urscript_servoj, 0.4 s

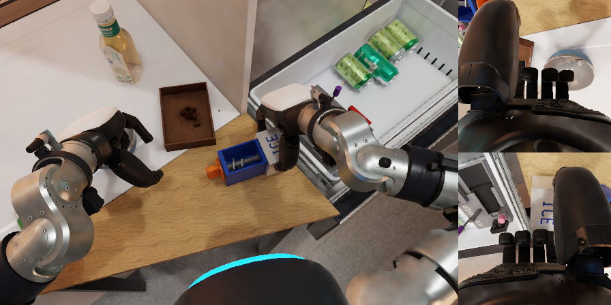R joints -72 -80 57 -36 6 51 39, 313 -127 70, -6 50 -86, 100 10 -2, 72, tips -67 55 190, -70 145 196, -56 85 122, -74 95 117, -93 101 109. L joints -71 75 -36 -35 -11 72 -49, 322 96 131, 6 -57 -82, -100 -9 -1, 58, tips -25 -56 200, -27 -135 206, -29 -83 134, -49 -88 131, -70 -93 128. Camera 72 19 630, 40 -10 -91, -25 -97 0
servoj([-1.2523, -1.4030, 0.9882, -0.6267, 0.0980, 0.8848, 0.6748]) # right
rq_move(70) # right
set_thumb([-0.067, 0.055, 0.190]) # right
set_index([-0.070, 0.145, 0.196]) # right
set_middle([-0.056, 0.085, 0.122]) # right
set_ring([-0.074, 0.095, 0.117]) # right
set_little([-0.093, 0.101, 0.109]) # right
servoj([-1.2434, 1.3003, -0.6221, -0.6069, -0.1982, 1.2523, -0.8492]) # left
rq_move(103) # left
set_thumb([-0.025, -0.056, 0.200]) # left
set_index([-0.027, -0.135, 0.206]) # left
set_middle([-0.029, -0.083, 0.134]) # left
set_ring([-0.049, -0.088, 0.131]) # left
set_little([-0.070, -0.093, 0.128]) # left

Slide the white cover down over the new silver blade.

servoj([-1.2695, -1.3922, 0.9999, -0.6400, 0.0821, 0.9181, 0.6885]) # right
rq_move(20) # right
set_thumb([-0.067, 0.051, 0.191]) # right
set_index([-0.070, 0.149, 0.197]) # right
rq_move(104) # left
set_thumb([-0.025, -0.057, 0.200]) # left
set_index([-0.027, -0.134, 0.206]) # left
